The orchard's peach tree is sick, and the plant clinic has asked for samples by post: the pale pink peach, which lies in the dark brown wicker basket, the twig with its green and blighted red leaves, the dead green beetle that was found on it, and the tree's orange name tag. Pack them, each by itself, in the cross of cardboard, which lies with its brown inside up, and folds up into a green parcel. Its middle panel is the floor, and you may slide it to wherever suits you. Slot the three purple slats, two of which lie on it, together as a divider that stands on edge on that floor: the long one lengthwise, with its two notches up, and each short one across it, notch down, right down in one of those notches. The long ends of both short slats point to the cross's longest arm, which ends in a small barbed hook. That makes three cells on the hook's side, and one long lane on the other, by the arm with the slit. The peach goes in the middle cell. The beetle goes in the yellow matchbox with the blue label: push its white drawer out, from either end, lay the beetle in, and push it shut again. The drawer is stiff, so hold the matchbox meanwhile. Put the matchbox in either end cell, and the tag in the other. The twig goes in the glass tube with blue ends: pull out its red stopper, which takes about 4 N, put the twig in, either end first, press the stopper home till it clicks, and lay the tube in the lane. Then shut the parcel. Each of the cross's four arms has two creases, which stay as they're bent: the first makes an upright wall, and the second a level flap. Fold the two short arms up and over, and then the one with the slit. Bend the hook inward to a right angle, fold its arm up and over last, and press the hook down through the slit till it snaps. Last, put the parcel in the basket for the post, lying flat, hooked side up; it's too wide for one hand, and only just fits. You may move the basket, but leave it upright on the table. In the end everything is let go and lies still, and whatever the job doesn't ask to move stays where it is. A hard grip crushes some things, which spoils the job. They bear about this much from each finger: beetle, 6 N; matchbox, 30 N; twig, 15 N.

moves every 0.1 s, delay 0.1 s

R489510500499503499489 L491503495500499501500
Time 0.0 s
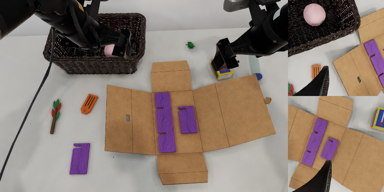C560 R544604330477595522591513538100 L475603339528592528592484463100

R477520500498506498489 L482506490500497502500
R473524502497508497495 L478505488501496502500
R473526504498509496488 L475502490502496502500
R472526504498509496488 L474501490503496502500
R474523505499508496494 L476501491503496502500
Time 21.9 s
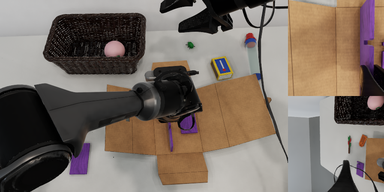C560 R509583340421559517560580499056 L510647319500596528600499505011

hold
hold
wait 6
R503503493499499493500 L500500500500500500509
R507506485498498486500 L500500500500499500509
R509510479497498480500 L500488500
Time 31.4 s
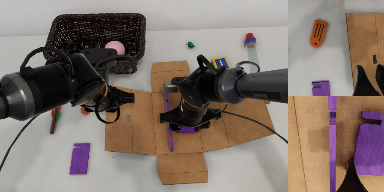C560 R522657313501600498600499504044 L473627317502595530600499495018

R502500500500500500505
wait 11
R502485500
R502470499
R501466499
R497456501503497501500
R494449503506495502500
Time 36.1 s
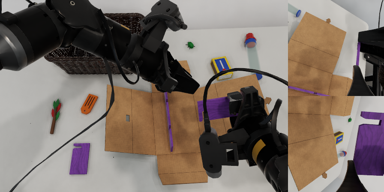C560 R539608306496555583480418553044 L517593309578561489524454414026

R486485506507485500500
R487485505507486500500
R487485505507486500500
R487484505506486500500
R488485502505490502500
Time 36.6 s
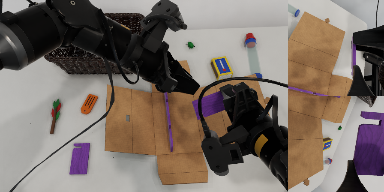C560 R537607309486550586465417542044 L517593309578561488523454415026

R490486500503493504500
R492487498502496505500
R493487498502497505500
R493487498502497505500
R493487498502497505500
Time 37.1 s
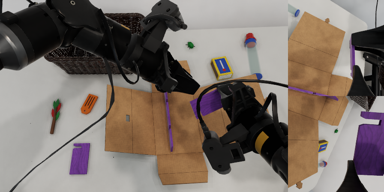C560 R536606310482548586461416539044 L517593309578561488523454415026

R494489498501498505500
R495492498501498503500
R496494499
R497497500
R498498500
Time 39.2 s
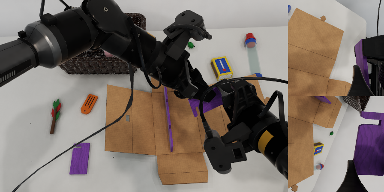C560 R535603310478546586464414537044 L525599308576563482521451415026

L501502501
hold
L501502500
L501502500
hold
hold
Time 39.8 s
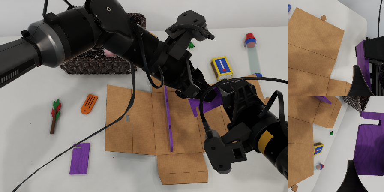C560 R535603310478546586464414537044 L526600308575563482521451415026

hold
hold
L500500500500500500474
L500500500500500500474
L500500500500500500489
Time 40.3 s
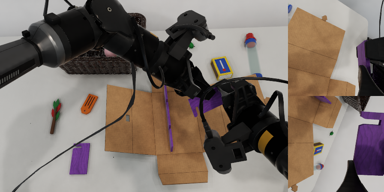C560 R535603310478546586464414537044 L526600308575564483522452415008

hold
hold
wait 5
R500500500500500500514
R500500500500500500513
R500500500500500500507
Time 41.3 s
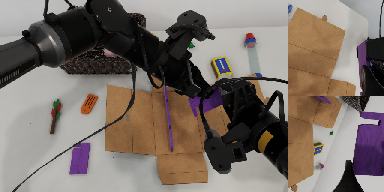C560 R535603310478546586464414537053 L526600308575564483522452415004

hold
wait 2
R503495487
R506489473499499498500
R509489473
R505503482497499492495 L496512509505503503497
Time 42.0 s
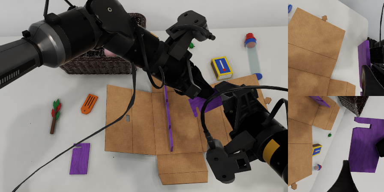C560 R534601305475545586462414535056 L526600308575564483522452415004

R498515491497496487495 L493524517511506506497
R496515495498496489494 L493523515510505506497
R492519497498494487500 L491526519512506507497
R488525497497492484500 L490529524514506507497
R490522497497493487500 L492523520511505506497
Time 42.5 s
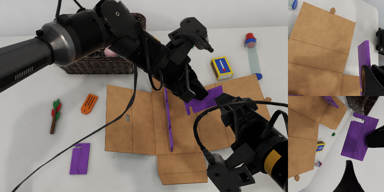C560 R534603301478550584449421533048 L524608313569571484518462409004

R488523497496492487495 L491526522512505506497
R487526498496492484495 L491528524514506507497
R491521499496494487500 L492522520512505506497
R490523498496493486493 L491525522513506507497
R489526498496492485495 L490528525514507508497
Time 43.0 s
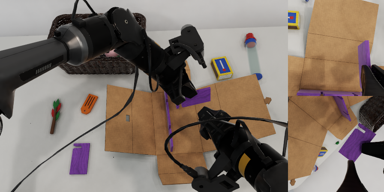C560 R528612300479557579430434528042 L521618320561578490513478403004

R491521498497493488500 L492522521512505506497
R490523498496493487500 L490525522512505506497
R489525498496492484500 L490528524514506507497
R491521498497494487500 L491523520511505506497
R491524498497493486495 L493513513507503504497
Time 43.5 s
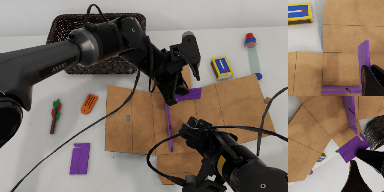C560 R524620300481563575416450521038 L519629328554584498506495400004

R489527498496492484495 L496504507504501502497
R486531497495490481494 L498500505
R486532497495489479500 L498500504
R492523498496493486500 L498499503
R493521498497494487494 L498499503
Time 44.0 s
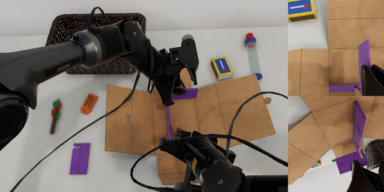C560 R518629299487569571405472510030 L518631329552586501504499400004

R494521498497495488495 L499499502
R493522498497494487500
R497516497497496491500
R497514497498497492500
R498514497498497493500
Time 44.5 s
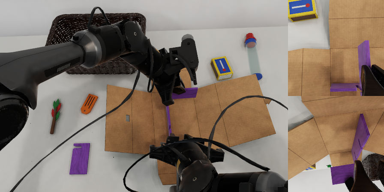C560 R515635299492572568401486503025 L518631330551586502504500400004

R498514497498497492500
R498513497498497492500
R498513498498497493500
R499512498498498493500
R500511498498498493500
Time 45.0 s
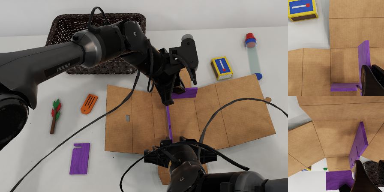C560 R513639299494574567400494498025 L518631330551586502504500400004

R502509498498499495500
R504507498499500496500
R504505499
R504505499
R504504499
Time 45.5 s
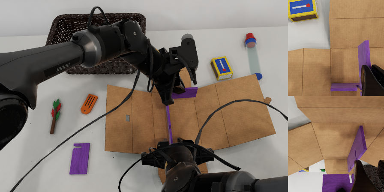C560 R512640298495575566400497496025 L518631330551586502504500400004

R505505499
R504504499
R503502500
R502501500
hold
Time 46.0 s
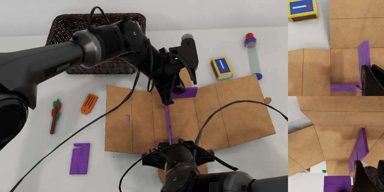C560 R513641298497575566400499496025 L518631330551586502504500400004

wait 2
R500506505
R499511509
R498514510
R496509508
R496508507500498502500
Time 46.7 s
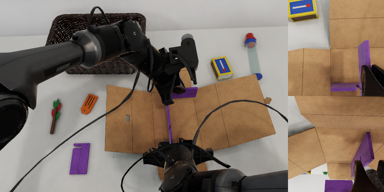C560 R513644300499575566400501497025 L518631330551586502504500400004

R496507507500498502500
R496508507
R497508507
R498508507
R497508507
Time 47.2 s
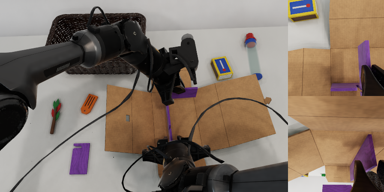C560 R512647303498575566400501496025 L518631330551586502504500400004

R497506505
R497504503
R497501502
R497501501
R497501501
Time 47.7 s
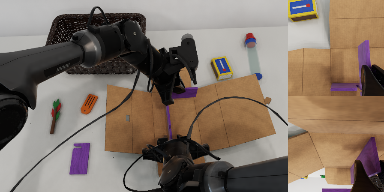C560 R512649304498575566400501496025 L518631330551586502504500400004

R497500501
R498500501
hold
R499500500500499501475
R500500500500500501475
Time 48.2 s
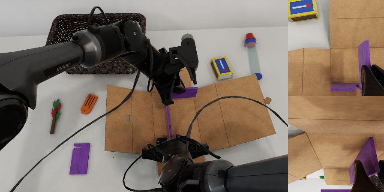C560 R512649304496575566400499495018 L518631330551586502504500400004

R500500500500500500490
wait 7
R503500500 L499503500
R504500500 L499506500500498500497
R506500500 L498509500
R506500500 L499509500500497500497
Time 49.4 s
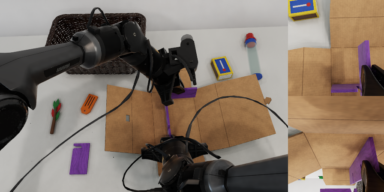C560 R511649304496575566400499495005 L517632330551586503505500400004

R505500500 L500505499
R504500500 L501503499
R503500500 L502502499
R503500500 L502501498
L502501498
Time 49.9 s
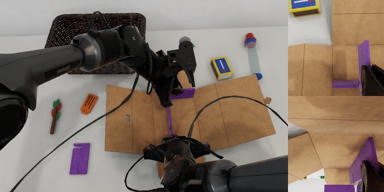C560 R513649304496575566400499495005 L516633331551586504506501400004

hold
hold
hold
hold
L502502499
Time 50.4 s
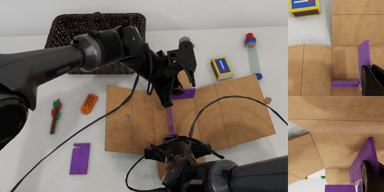C560 R513649304496575566400499495005 L517633330551586504507500400004

L503503499499501500497
L503503499
L503503499
L502502499
L502501499
L502501499
hold
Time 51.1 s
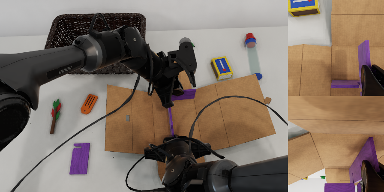C560 R513649304496575566400499495005 L517634330551586504507500400004

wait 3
L500503500
L501506499
L501508499
L500507498
L499505499
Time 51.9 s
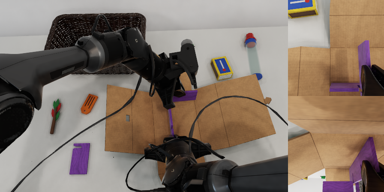C560 R513649304496575566400499495005 L518635330552586503506499400004

L498504499
L498504499
L498504499
L498504499
L499503499
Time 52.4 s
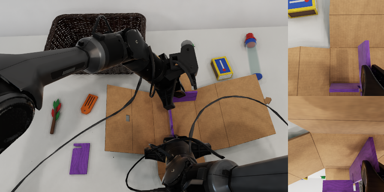C560 R513649304496575566400499495005 L518636330552586503506500400004

hold
hold
L499503501
L499506501
L499505501
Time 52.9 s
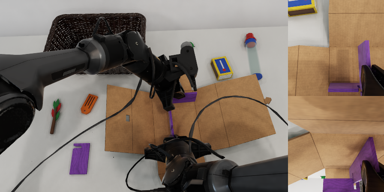C560 R513649304496575566400499495005 L518637330551586503506499400004

L499506501
L500507502
L499505502
L499503502
hold
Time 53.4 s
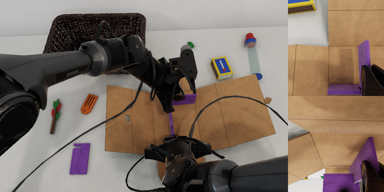C560 R513649304496575566400499495005 L518639330551586503506499400004

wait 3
L499502501
L500503501
L500504501
L500505500
L500506501
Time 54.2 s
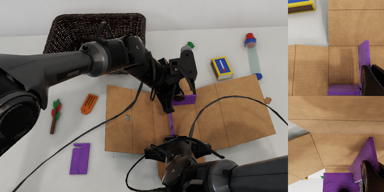C560 R513649304496575566400499495005 L518640330551586503506500400004

L499508501
L499508501
L499507501
L499503499
hold
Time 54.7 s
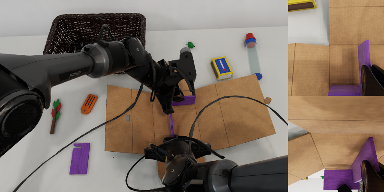C560 R513649304496575566400499495005 L518642330551586503507500400004

L499504499
L499507499
L500508499
L500509498
L500509498
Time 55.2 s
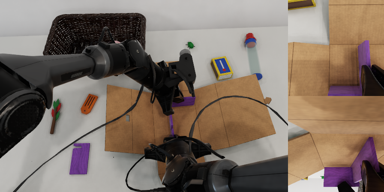C560 R513649304496575566400499495005 L518644330551586503507500400004

L500509498
L500507498
L500504498
L499504498
L499504498
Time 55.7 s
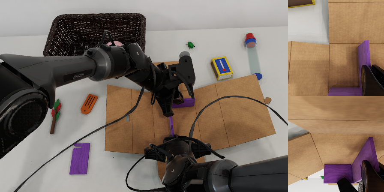C560 R513649304496575566400499495005 L518645330552585504507500400004

L499504498
L499504498
L499504498
L499504498
L499504498
L499503498
L499503498
L499503498
L499503498
R499500500500500500514 L500503498500501501514
R499500500500500500512 L500503498500501501513
R500500500500500500508 L499502498500501501508
L501495502
L502493503
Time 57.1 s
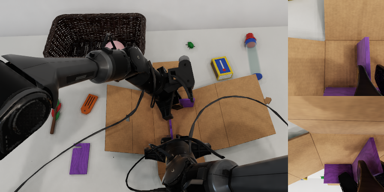C560 R513649304496575566400499495016 L517648329551586502507498400016

L502494503
R500493495 L502480503
R501486489 L502466503
R502481486 L494463497499494500506
R504478484 L486467490496489502506
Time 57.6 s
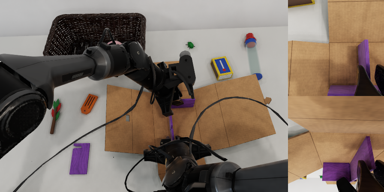C560 R513647302495575565400499494016 L517643330550586504507501400018

R505485490 L476478483494484504509
R505491496 L469486477492481505507
R504496500 L466490476492479505500
R503497501 L465491477492478505500
R503497501 L466491480493477505506
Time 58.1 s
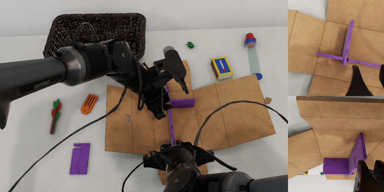C560 R513643298495576565400499494016 L507634322544590507529494404028

R503497502 L466491480493477505506
R503497501 L466492480494476505500
R502498501 L465494479493477506500
L465496478493477506507
L465498477492477506507
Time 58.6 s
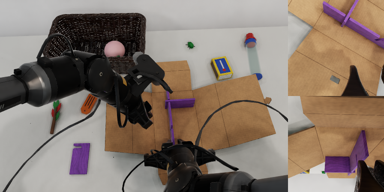C560 R513642299496575566400499495016 L493630313533594512558490419036

L464500476492477506509
L464501476492477506506
L464503476492478506500
L464504477492478506500
L463506477492477507507
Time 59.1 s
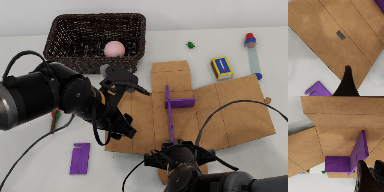C560 R513642299496575566400499495016 L479630304522597511581488442046

L463507477492477507507
L462508477492476507500
L461509477493477507500
L464509478493478506506
L468509481494481505506
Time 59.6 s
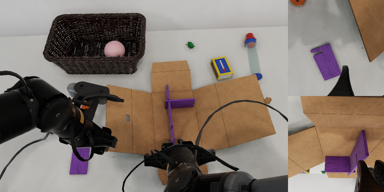C560 R513642299496575566400499495016 L465632294510599506595492470054

L474508484495484505500
L482505489496489503500
L485504491497491503500
L486504491497492503500
L486504491497492503500
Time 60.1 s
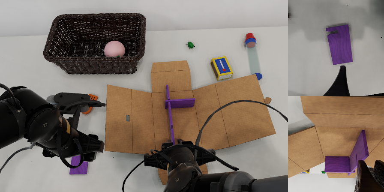C560 R513642299496575566400499495016 L458634290506600503599495488058

L487503492497493503500
L488503493498493502500
L488503493498494502500
L488503492498494502500
L489503493497494502500
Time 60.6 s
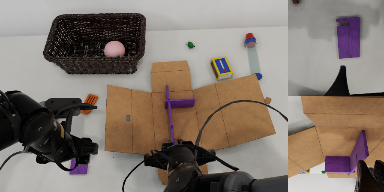C560 R513642299496575566400499495016 L454635287503600501600497496058

L491502494498495502500
L494502496498497502500
L495501497
L496501497
L496501497
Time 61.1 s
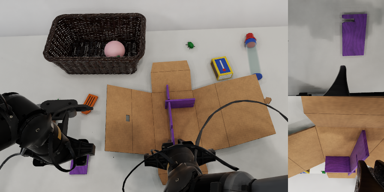C560 R513642299496575566400499495016 L453636286503600500600497500058

L496501498
L497501498
L498501498
L499501499
hold
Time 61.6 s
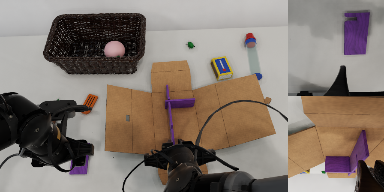C560 R513642299496575566400499495016 L452636286502600499600498501058

hold
L499515500
L499528501
L500532503
L503528506
L503523506503500498500
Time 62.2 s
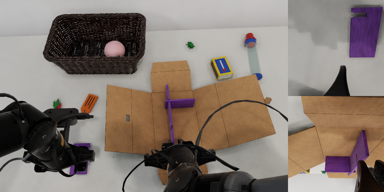C560 R513642299496575566400499495016 L450644285500600496600500501058

L503520505
L503516504
L503513504
L502511504
L502510503
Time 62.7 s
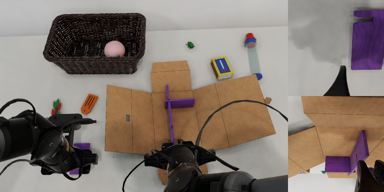C560 R513642299496575566400499495016 L451651285501600498600499501058

L502510503
L502510503
L502509503
L502506503
L502503502
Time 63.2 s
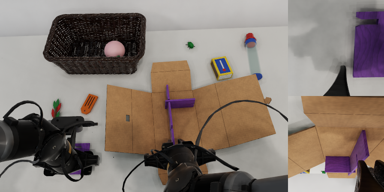C560 R513642299496575566400499495016 L451654285501600498600499501058

L502502502
L502502502
L502501502
L502501502
L502501501
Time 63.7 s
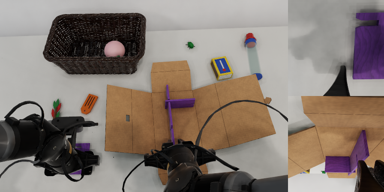C560 R513642299496575566400499495016 L451655286501600498600499501058

hold
hold
L500500500500500500495
L500500500500500500495
L500500500499500500490
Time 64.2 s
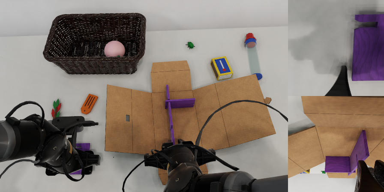C560 R513642299496575566400499495016 L451655286501600499600499501055

L500500500500500500490
L500500500500500500490
L500500500500500500490
L500500500500500500490
L500500500500500500495
